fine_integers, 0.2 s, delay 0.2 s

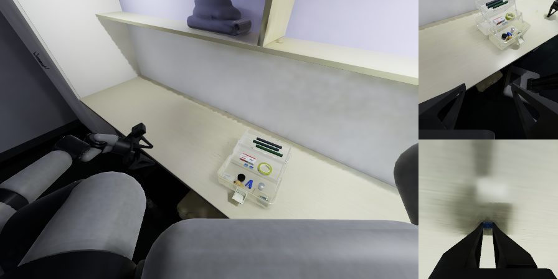R 142 -519 12, 0 0 -100, 50 86 0, 17. L 462 292 200, 22 -71 -67, -94 -33 4, 90. Base. Camera 62 58 683, 71 1 -71, 1 -100 0
14225,-51873,1215,8176,30312,27,1749,46205,29171,20000,20426,-14254,8702,8951,0,0,0

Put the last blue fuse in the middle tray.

14493,-52010,4917,8067,30208,5,968,46204,29171,19995,20426,-14233,8687,8951,-3,-1,-5
